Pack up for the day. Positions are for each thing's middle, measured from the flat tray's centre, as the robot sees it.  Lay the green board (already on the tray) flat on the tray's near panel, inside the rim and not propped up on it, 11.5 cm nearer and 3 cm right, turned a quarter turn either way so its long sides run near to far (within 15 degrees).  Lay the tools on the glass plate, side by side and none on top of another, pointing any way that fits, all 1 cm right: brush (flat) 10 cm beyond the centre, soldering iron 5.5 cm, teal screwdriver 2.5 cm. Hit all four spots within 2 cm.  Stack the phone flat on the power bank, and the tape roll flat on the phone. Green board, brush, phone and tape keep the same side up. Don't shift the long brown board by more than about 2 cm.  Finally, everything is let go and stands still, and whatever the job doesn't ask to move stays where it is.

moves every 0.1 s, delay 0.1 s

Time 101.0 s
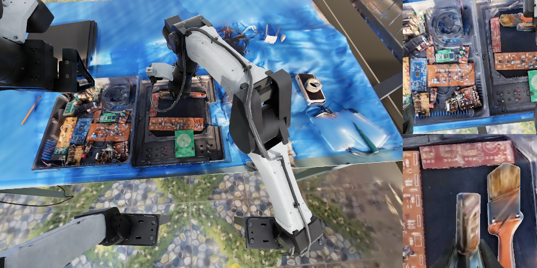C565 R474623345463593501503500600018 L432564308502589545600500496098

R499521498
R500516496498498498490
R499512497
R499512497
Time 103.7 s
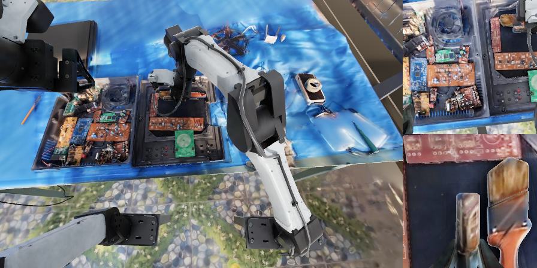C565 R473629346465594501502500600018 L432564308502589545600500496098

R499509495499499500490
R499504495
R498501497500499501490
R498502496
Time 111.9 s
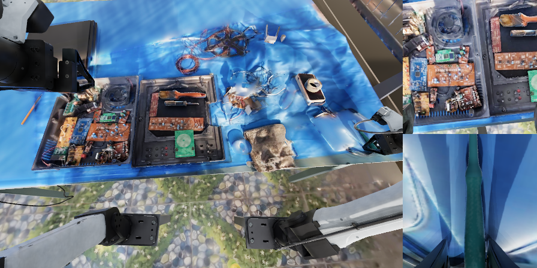C565 R643637302495599514598501522033 L432564308502589545600500496098

R500499499
R499498499
R500498500
R500498499500500500466
R500498500500500500466
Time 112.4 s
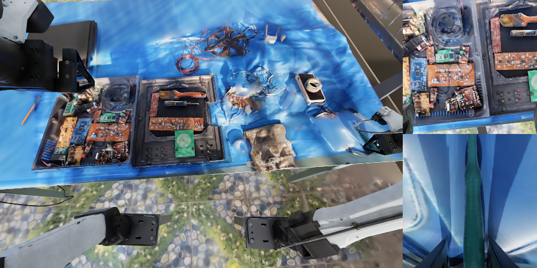C565 R643637302496599515598501522024 L432564308502589545600500496098

R499498500500500500487
R499498499500500500486
R499498499500500500486
R503482502501500498490
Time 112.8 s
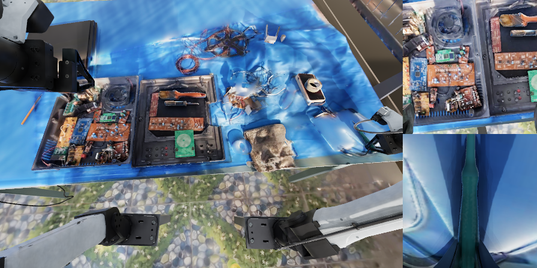C565 R643637302496599514598501522014 L432564308502589545600500496098

R506466504502500496490
R506447504503500496490
R508430506504500494490
R491421511505495492490
R474416515505490490490
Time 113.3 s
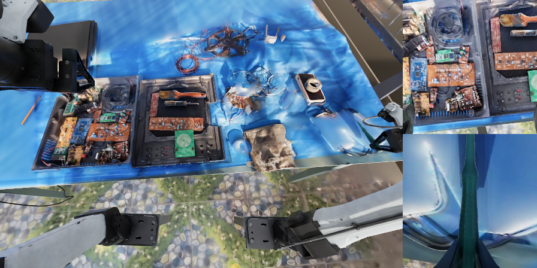C565 R640629301491599511597507522014 L432564308502589545600500496098

R452433520505484490490
R438453526505480490490
R426476520502479494490
R425488516500479496490
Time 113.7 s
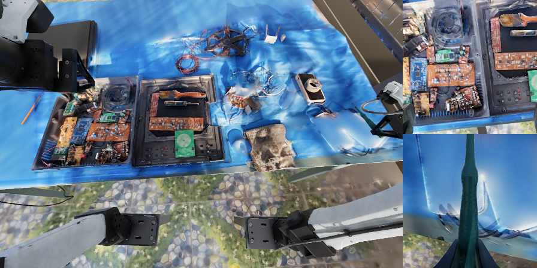C565 R623613306493599514593501536014 L432564308502589545600500496098

R426491515500480496490
R427489516501481495490
R427488517502482496490
R427489517502482497490
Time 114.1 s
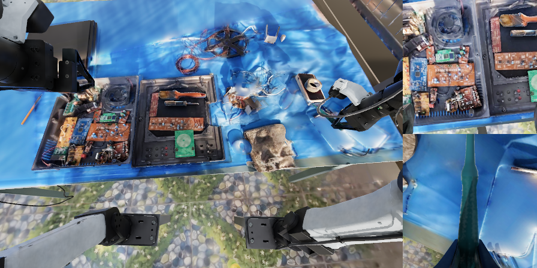C565 R597614312490599509581503559014 L432564308502589545600500496098

R427491516502483497490
R426493516502483497490
R426491516502484497490
R427490516503484496490
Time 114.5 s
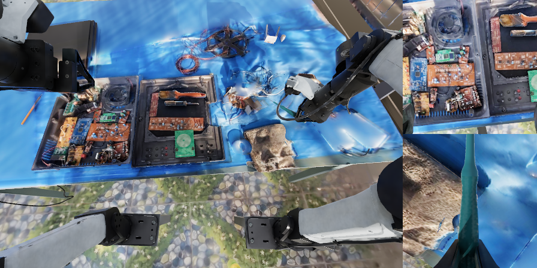C565 R570615318487599505564504576014 L432564308502589545600500496098

R428490518504484496490
R428490521504484497490
R428490526504485497490
R427490526504484498490
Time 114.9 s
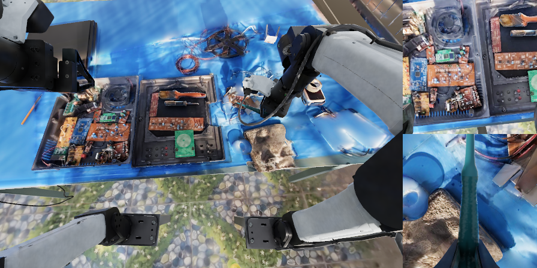C565 R544615322487599502546504589014 L432564308502589545600500496098

R425490525504484499490
R425490523504483499490
R424490522504483500490
R424490520504482501490
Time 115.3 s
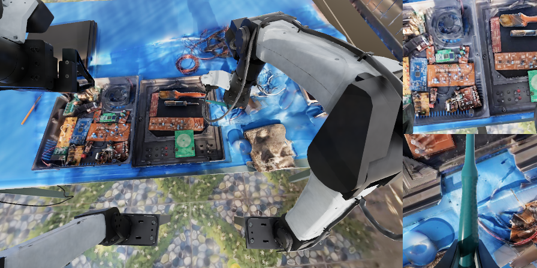C565 R518615329487599500525503597014 L432564308502589545600500496098

R429494518504483502490
R433498516503484503490
R448509511503487503490
R460518508503489503490
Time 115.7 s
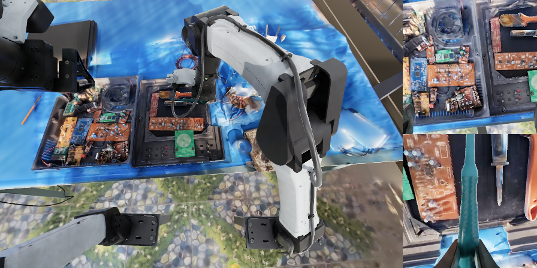C565 R495618334487599498508503600014 L432564308502589545600500496098

R476521505503493502490
R484519506503495502490
R492514502502497501490
R497516498500498500490
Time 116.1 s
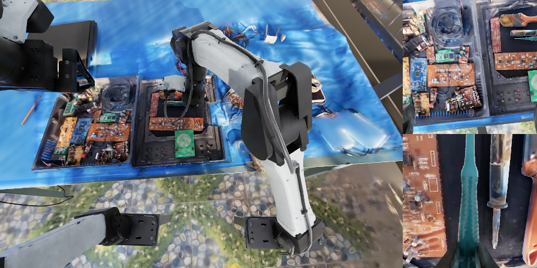C565 R489626337485599499503501600014 L432564308502589545600500496098

R498511497
R498505496
R497500498
R497499498
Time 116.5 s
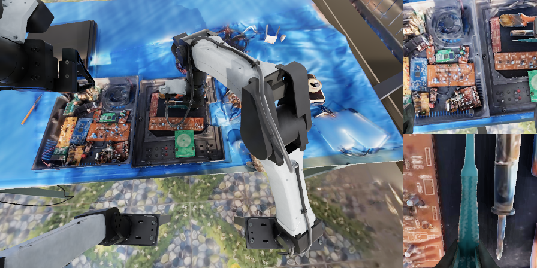C565 R489630337485599499503502600014 L432564308502589545600500496098

R497498499
R497498499
R497498498
R497498499
R497498499
R497498499
R496498499
R497498499
R497498499
R497498499
R497498499
R497498499
R497498499
R497498499
R497498499
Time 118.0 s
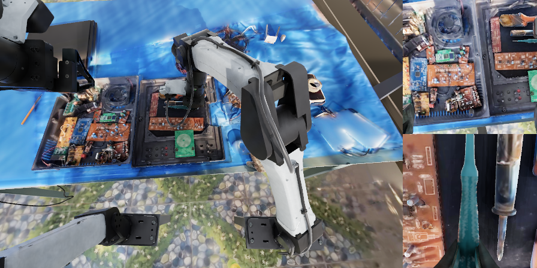C565 R489630336485599499502502600014 L432564308502589545600500496098

R497498499
R497498499
R498498500
R499498500
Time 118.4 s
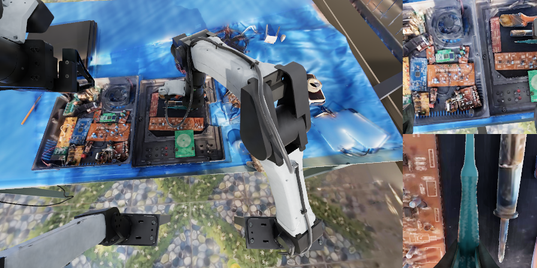C565 R488630336485599498502502600014 L432564308502589545600500496098

R500498501
hold
R500501500
R500504499
R502507497
R502505497499501499490
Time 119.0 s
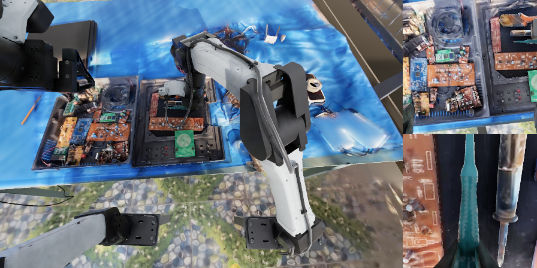C565 R488631336485599499501501600014 L432564308502589545600500496098

R502503497
R501503498
R502506497499501499490
R502504497
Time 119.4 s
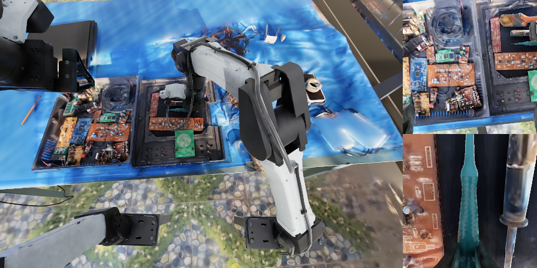C565 R488633335485599498501502600014 L432564308502589545600500496098

R501505498
R501508498
R501508498
R502509498
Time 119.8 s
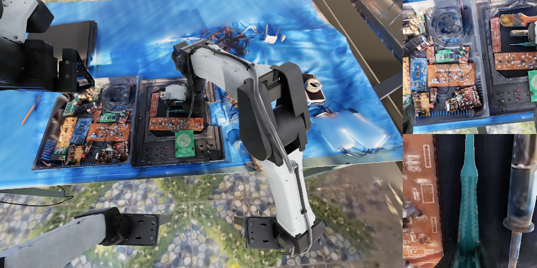C565 R488635335485599498501502600014 L432564308502589545600500496098

R502509499
R500500500500500500490
hold
hold
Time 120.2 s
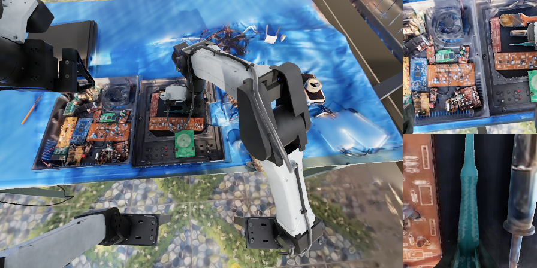C565 R488635335485599498501502600014 L432564308502589545600500496098

hold
R500500500500500500515
R500500500500500500515
R499492503501500501512
R497485506503500501500
R497478506503500502500
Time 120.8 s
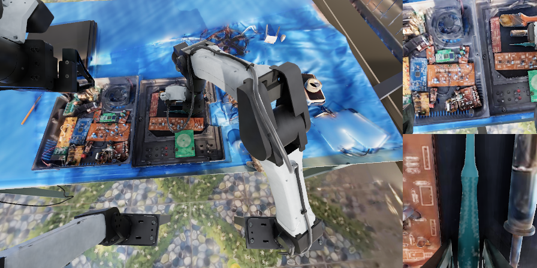C565 R488635335485599498501502600027 L432564308502589545600500496098

R496472507504500502500
R498454505504501502500
R499437505505501503500
R512420504508508504500
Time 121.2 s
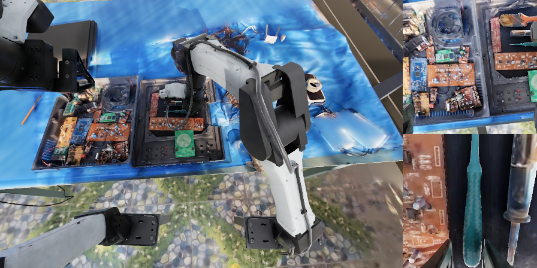C565 R489630334486599496501504600027 L432564308502589545600500496098

R525409501511515504500
R544411494513526505500
R559420492514536506500
R571441484508542506540
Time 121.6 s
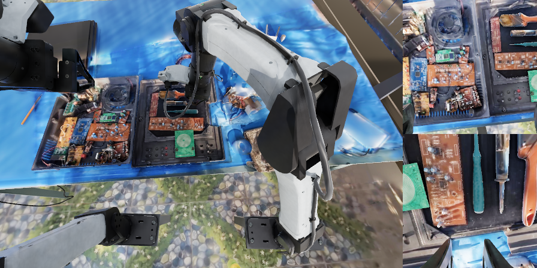C565 R495607331482598504512498599027 L432564308502589545600500496098

R571459481504544507540
R568468479501544508540
R564468477500544509531
R567464478503544507520
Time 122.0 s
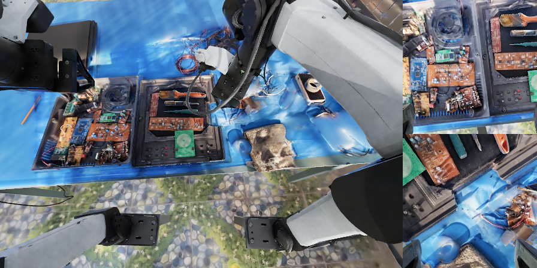C565 R518594324480597516551496586085 L432564308502589545600500496098

R570463478504545503505
R571462475505544502500
R570462475506544500500
R565464476507541500500
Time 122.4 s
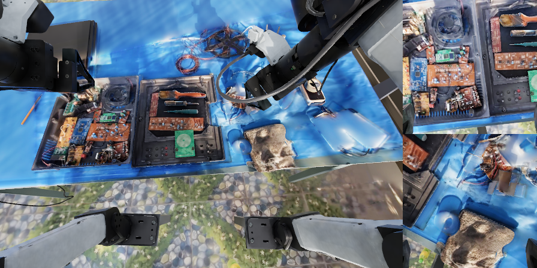C565 R539582317484595528583497556097 L432564308502589545600500496098

R561467477507538501500
R553470480507533502500
R546471482507529502500
R535471485508524503500
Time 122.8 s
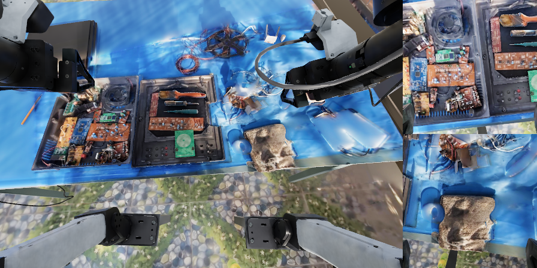C565 R557574311493593536597498524097 L432564308502589545600500496098

R529470488509520503500
R523472489509516502500
R518475491508513501500
R511480493506509501500
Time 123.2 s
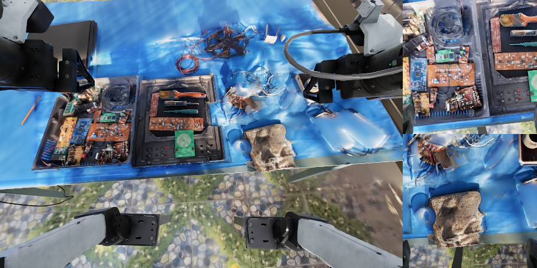C565 R565570308498591541600499506097 L432564308502589545600500496098

R507483494505506500500
R505485495505505500500
R505486495505505500500
R505486495505505500500
R505486495505505500500
R505486496505505500500
R505487496504505500500
R505487496504505500500
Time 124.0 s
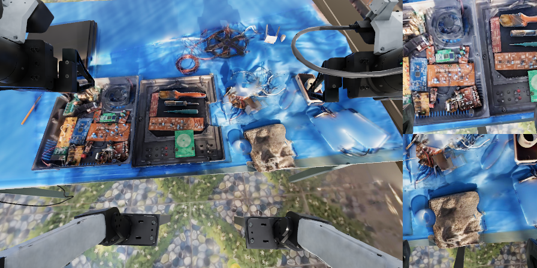C565 R567569307498591542600500504097 L432564308502589545600500496098

R505486496505505499500
R505486496505505499500
R505487496504505499500
R505487496504504499500
R506487496504504499500
R506487496504504499500
R505487496505504499500
R505487496505504499500
R505487496504504499500
R505487496504504499500
R505487496504504499500
R505487496504504499500
R505487496504504499500
R505489497504504499500
R504492497503503499500
R503496498
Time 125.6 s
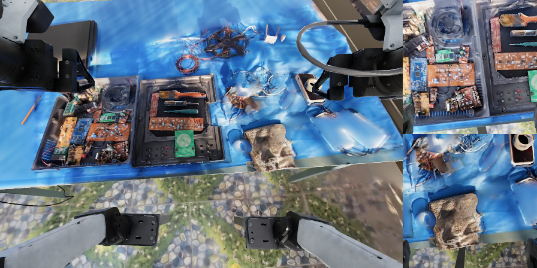C565 R567566306499589545600500502097 L432564308502589545600500496098

R503498500
R503499500
R503499500
R503499500
R503499500
R503499500
R502499500
hold
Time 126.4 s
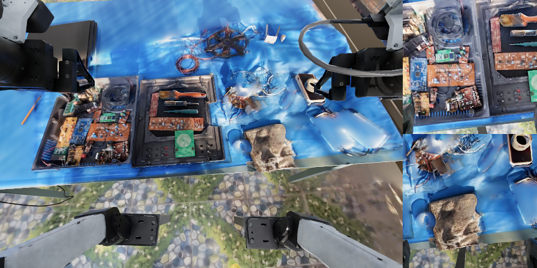C565 R567566306500589545600500501097 L432564308502589545600500496098

hold
hold
hold
hold
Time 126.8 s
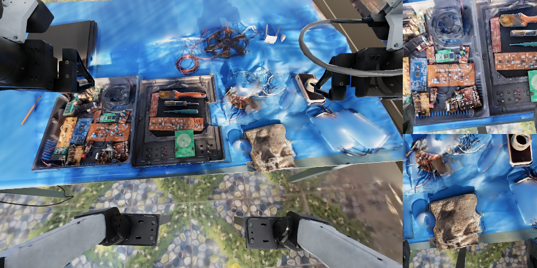C565 R567566306500589545600500500097 L432564308502589545600500496098

hold
hold
hold
hold
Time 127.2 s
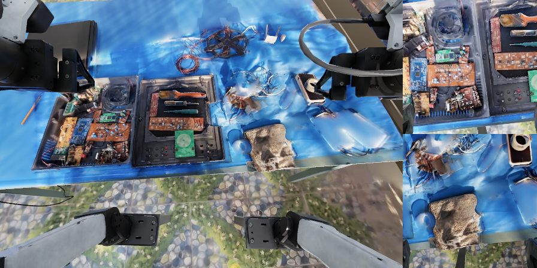C565 R568565306500589546600500500097 L432564308502589545600500496098

done
